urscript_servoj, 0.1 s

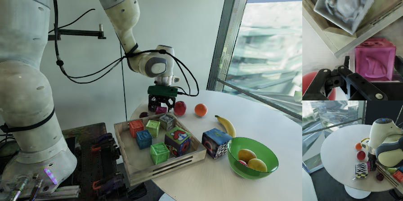R joints 25 20 -7 -132 4 150 -40, 498 164 36, -1 -2 -100, -84 54 0, 74. Camera 188 -454 480, 33 82 -48, 93 -36 2
servoj([0.4427, 0.3496, -0.1159, -2.2960, 0.0638, 2.6263, -0.6975])
rq_move(39)

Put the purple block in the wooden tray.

servoj([0.4372, 0.3623, -0.1090, -2.2956, 0.0856, 2.6543, -0.7074])
rq_move(158)
